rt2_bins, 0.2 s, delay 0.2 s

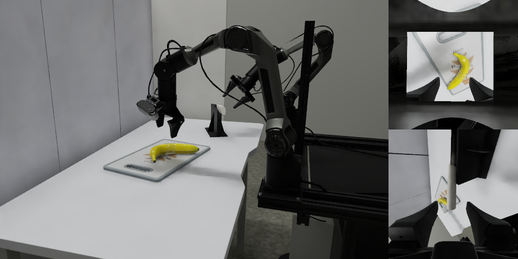R 231 -213 170, 62 41 -67, -64 -23 -73, 62. L 373 173 132, 16 -28 -95, 83 -49 28, 69. Camera -18 1148 411, 28 -92 -26, -96 -29 0

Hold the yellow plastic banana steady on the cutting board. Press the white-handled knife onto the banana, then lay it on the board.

0 128 128 128 128 128 128 101 136 125 124 126 130 137 78
